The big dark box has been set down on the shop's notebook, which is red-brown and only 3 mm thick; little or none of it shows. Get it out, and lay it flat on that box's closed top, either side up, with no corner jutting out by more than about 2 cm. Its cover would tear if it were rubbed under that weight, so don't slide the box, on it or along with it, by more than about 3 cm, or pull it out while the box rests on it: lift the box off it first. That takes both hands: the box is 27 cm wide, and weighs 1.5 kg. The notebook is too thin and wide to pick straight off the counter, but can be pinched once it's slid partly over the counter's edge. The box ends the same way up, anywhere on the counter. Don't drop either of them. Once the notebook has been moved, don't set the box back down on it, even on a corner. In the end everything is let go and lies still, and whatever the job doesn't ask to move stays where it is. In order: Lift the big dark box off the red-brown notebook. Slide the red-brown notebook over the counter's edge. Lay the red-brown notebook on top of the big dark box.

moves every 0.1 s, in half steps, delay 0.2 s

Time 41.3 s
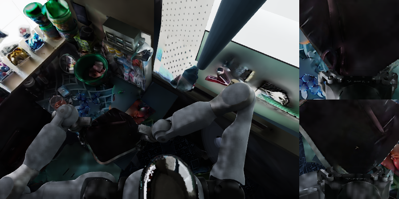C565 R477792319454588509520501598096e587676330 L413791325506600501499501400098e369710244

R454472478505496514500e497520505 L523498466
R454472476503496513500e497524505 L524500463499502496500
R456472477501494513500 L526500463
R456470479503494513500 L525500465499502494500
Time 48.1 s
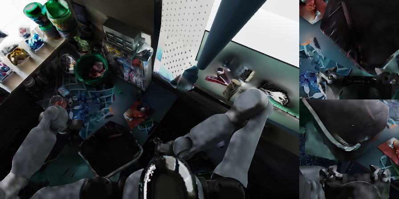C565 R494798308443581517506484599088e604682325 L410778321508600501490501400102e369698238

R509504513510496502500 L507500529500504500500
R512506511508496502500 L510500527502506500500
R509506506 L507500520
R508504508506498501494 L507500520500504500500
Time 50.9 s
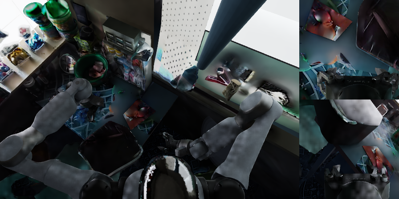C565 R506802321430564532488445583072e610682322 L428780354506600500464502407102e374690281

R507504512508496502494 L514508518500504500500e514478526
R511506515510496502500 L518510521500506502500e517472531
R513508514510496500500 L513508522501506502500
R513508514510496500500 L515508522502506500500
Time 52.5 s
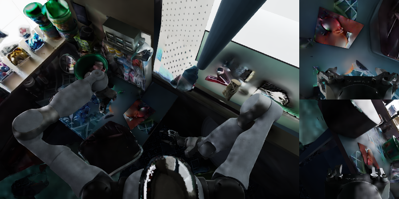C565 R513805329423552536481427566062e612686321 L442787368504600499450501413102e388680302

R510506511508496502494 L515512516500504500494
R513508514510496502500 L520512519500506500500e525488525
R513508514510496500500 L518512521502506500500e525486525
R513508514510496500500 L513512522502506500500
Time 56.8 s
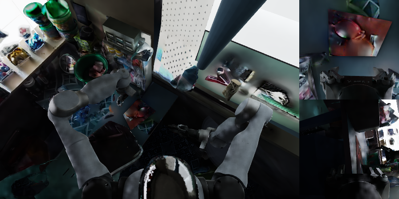C565 R526810343410529533478405524045e610700323 L462807384498600503436501424092e412685324

R516508520514494503500 L502528492504500509500
R509506515510496502500 L503520497504500507500
R507506512508496500500 L502518500505500505500
R508504510508494500500e513514491 L500518498503500505500
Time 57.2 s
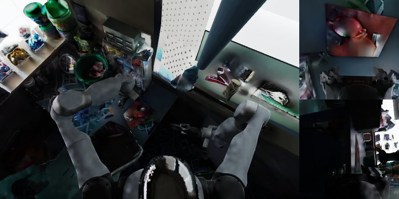C565 R530812346408524531480403514042e611704322 L463812384492599508436501423092e414686326

R507502512508496502500e517514488 L501518496503500505500
R509504515508498502500 L500516498505500505500
R506504510506498501500 L500514498503502505500
R506504510506498501500 L503514497501502504500
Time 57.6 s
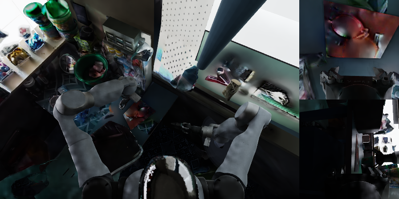C565 R531813347407522529480402508042e612707321 L463815384489599511436502423092e416687327

R502502507506496501500 L500512500
R501502504e513508491 L498510501503500503500
Re517504488 L495508503e509494504
R503500505 L500510498e511494505
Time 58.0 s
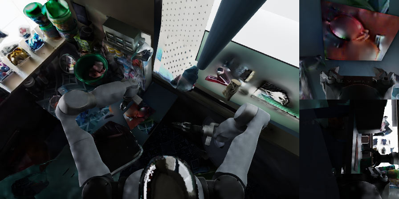C565 R532813348406520527480402505042e613709321 L463818384487598512436501423092e418688328

L500508498
L500508500
L498508500
L499506498
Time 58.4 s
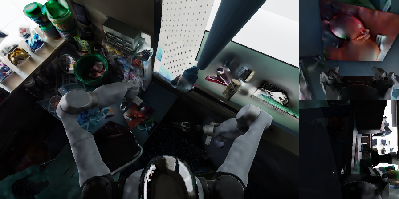C565 R532813348406520528481402505042e614709320 L463820383487598513436501424092e419688328

L499506498
L499508496
Re513504491 L499506496
Re513504491 L499506496e510492502
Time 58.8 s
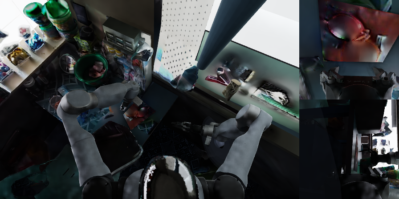C565 R532813349406520528481402505042e614709319 L463821383487598513436501423092e419688328

L499506496e510490502
L499504496
L499504496
L499504496
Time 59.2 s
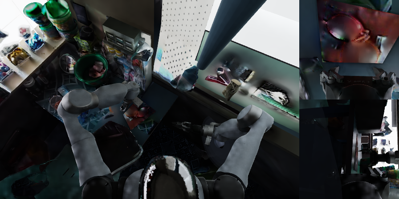C565 R532813349406520528481402505042e615709319 L463821383487598513436501423092e420688329

L499504496
L499504496
L499504496
L499504496
L499504496
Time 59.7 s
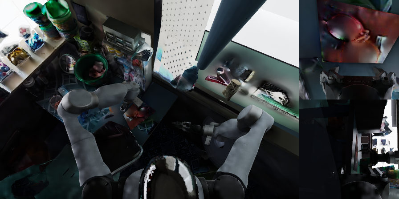C565 R532813349406520528481402505042e616709318 L463821383486598513436501423092e421688329

L499504496
L499504496
L499504496
L499504496
L499504496
L499502496
L500500498
L503500497
L505498497
L512500495
L516500492
L524502487
L527502484
L530502481
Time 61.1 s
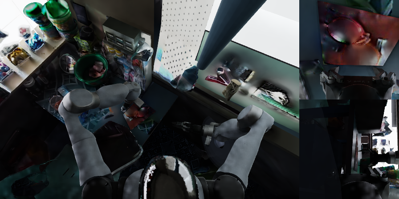C565 R532813349406520528481402505042e616709318 L466821382486598513436501423092e422687329

L530502481e519492507
L530502481e521490507
L528502480
L526502480
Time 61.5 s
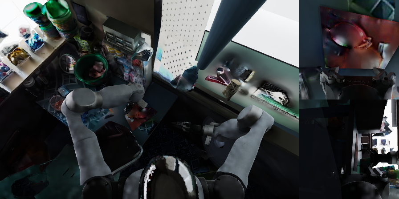C565 R532813349406520528481402505042e616709318 L471821379486598513436502423092e425687331

L528502480
L530502481
L530502481
L530502481
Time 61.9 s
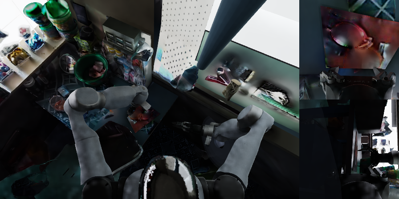C565 R532813349406520528481402505042e616709318 L476821376486598513436501423092e428687331

L530502481
L530502481
L530502479e523494506
L528502480e523492506
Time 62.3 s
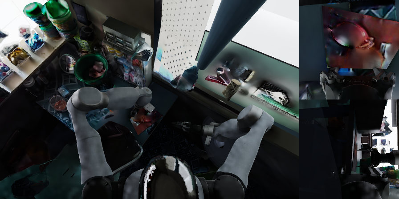C565 R532813349406520528481402505042e616709318 L481821373486598513436501423092e431687332

L526502480
L525502481
L528502480
L528502480
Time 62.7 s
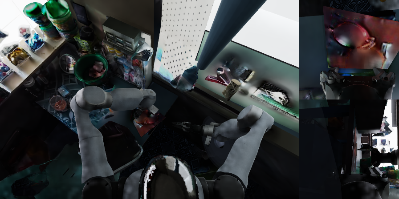C565 R532813349406520528481402505042e616709318 L486821370486598513436501423092e434686333

L528502480
L520502484
L518502486
L518502486
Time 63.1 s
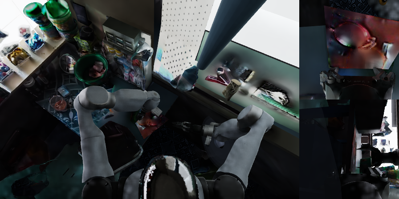C565 R532813349406520528481402505042e616709318 L491821368486598513436501423092e437687334

L518502486
L511496490
L506490493
L503480497497500497500
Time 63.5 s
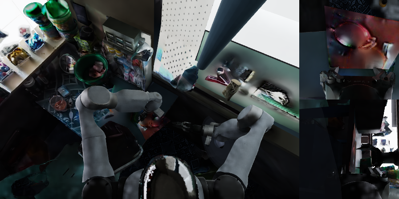C565 R532813349406520528481402505042e616709318 L493821366486598513436501423092e438686334

L501472502497500495500
L496468507497500495500e485472492
L497474503497500495500e489476493
L495474505495500495500
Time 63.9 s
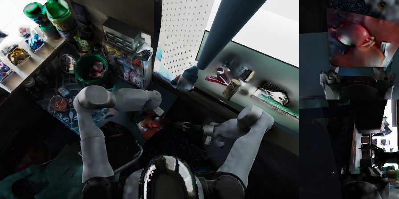C565 R532813349406520528481402505042e616709318 L494817365489599510436501423092e436684333

L495472503493500494500
L498476508497498495500
L501488506
L500496502
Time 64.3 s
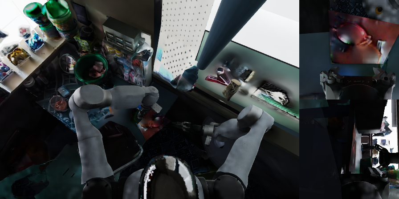C565 R532813349406520528481402505042e616709318 L493812366492599507436501423092e433681332

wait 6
R487502501502500500494 L495494503499500498500
R477506501502500500494 L488488507
R478506499 L487490509
R478506499500500500494 L490490508499500498500
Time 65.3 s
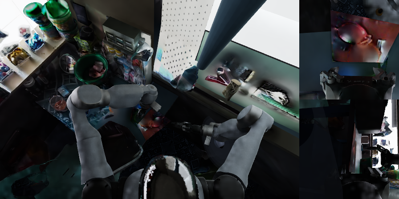C565 R530814349406520528481402504038e615710319 L492810367494600506436501423092e431680331

R475506500500500500494 L485488509497500497500
R469506501 L482484514497500497500
R469508501 L485486513
R476504498 L489490510499500498500
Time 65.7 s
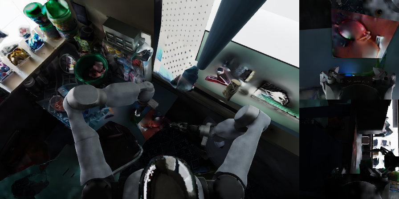C565 R526815349406520528481402504032e613712320 L489808368496600504436501423092e428678330

R477504501500500500494 L487490509
R474506504498500500494e473504516 L483486510499498498500
R470504505e469506517 L483484512497498495500
R470504505500500500492 L482484514
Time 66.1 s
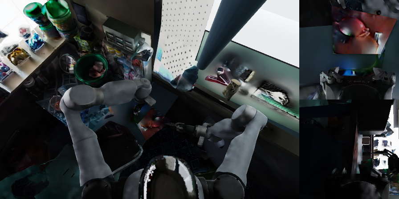C565 R521817349406520528480402505027e610713321 L487805370498600503436501423092e426677329

R473504510502500500493 L482482516497500497500
R478504505501500502495 L487486511
R488504505500500500487 L485486513499498498500
R491502502500500500487e479498511 L485484511497500495500
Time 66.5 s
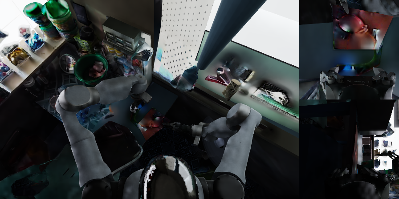C565 R515817350406519528481402504020e606714324 L483802373500600501436501423092e422676327

R495500505500500500485e479496511 L482482516
R498500500500498498492 L482482516499500496500
R502504500500500498493 L482482514497500495500
R502504500500500498493 L480482516497498497500
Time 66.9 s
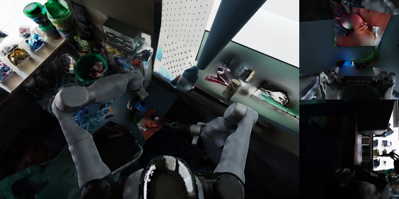C565 R514817351406519528481402504007e603715325 L481798375504600499435501424092e419675326

R502500499500500498493 L484482517497498497500
R502494499 L482482516497500495500
R502494499 L485486513
R502486499 L485486513499498498500
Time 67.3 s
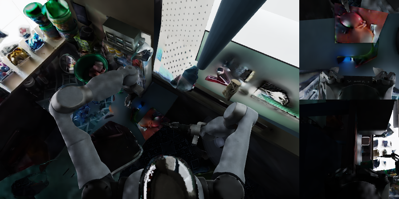C565 R514816351406519528481402504007e603713325 L477795377506600495435501424092e417675325

R502478499 L487484511497500497500
R504472499 L480482516497498495500
R504474499e497470505 L482482516
R502476499e497472505 L482482516499500498500
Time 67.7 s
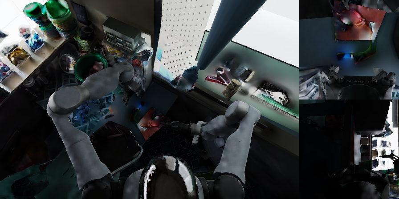C565 R514812351406519528481402504004e604709325 L474791379509599493436501423092e415675324

R499472498 L484482515497500495500
R498466500 L482482516
R500466502 L480482516497498497500
R500476500 L489486510
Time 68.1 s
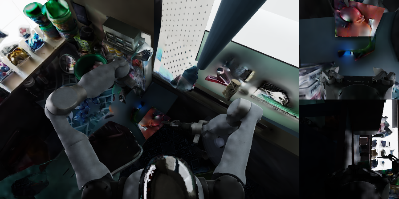C565 R514807351406520528480402504003e604704326 L470788382512599492436501423092e414675323

R498486500 L492496508
R499494498
R498496500
hold
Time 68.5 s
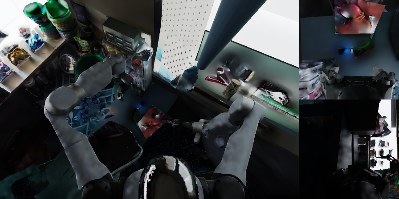C565 R515804351406520528480402504003e605700326 L468786383513599491436501423092e413675323

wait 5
R498480501e502484500
R488434505500498502497e502440499
R480382505500494502497e501390494
R476348496500492500497e500358482
R476346480500492500497e500352467
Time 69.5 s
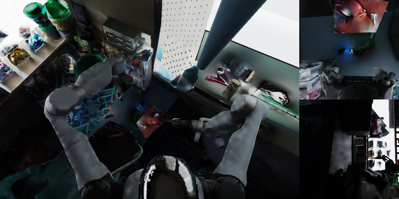C565 R512792351405519526481402504003e605689324 L468786383513599490436501423092e413675323

R479368470500492500497e499376461
R488418474e499420469
R495466486e499466485
R501496494
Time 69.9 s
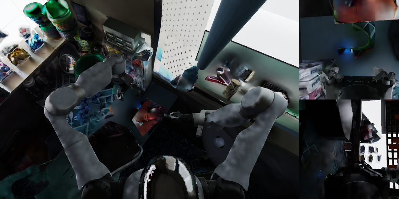C565 R508765347404519521481402502003e605667320 L468786383513599490436501423092e413675323

hold
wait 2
R483506494500498498497e492506506
R438518474502494499497e474520522
R381528442502490499497e451542541
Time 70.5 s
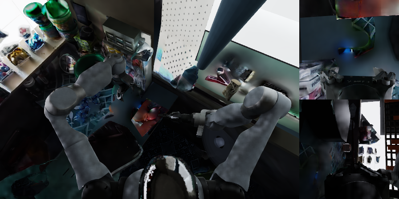C565 R508765346404520521480402502003e603666320 L468786383513599490436501423092e413675323

R340532407500486500497e434560552
R322522380500486502497e423572553
R323510366497488503497e418580548
R344494363493490504497e422578539
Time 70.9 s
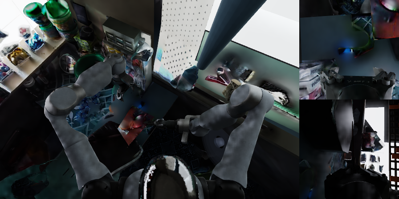C565 R479772332404522515478403497003e593675327 L468786383513599490436501423092e413675323

R382484384491494504497e436564525
R428484423493496504497e459542515
R470492464e482520506
R492500492
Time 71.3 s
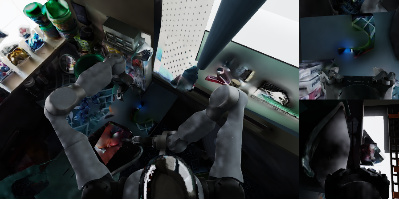C565 R455770310403520510480402500003e581686333 L468786383513599490436501423092e413675323

hold
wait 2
R499506498
R500510500
R500518502e525538498
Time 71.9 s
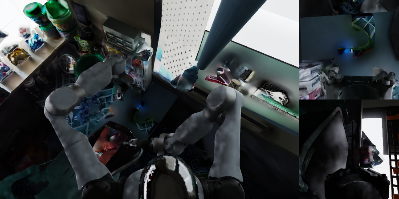C565 R454770309402520510480402501003e580689334 L468786383513599490436501423092e413675323

R500524500e532548497
R501528504500502502509
R499526504
R499520504501500496514
